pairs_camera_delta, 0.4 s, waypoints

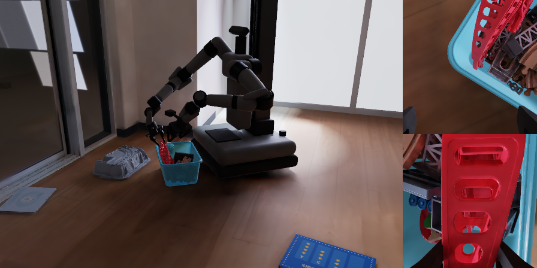R -222 56 1992, 47 86 19, -88 48 -2, 34. L -129 20 1737, -36 69 63, 71 -24 67, 72. Base. Camera 908, 0 -94 -34

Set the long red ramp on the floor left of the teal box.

R: rotation rx=+0.0 ry=-0.1 rz=+0.0 grip=-34 | L: position x=+0 y=+0 z=+0 grip=-1 | base forward=+0 left=+0 turn_left=+0.0
